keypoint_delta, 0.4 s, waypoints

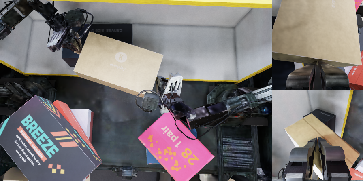R 82 717 194, -39 57 72, -16 73 -66, 0. L -201 697 292, 51 76 -40, -21 -35 -91, 0. Camera 989, 0 98 20, 100 0 0

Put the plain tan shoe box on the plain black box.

R469497541488493500487493500 L489510522501487484502490483
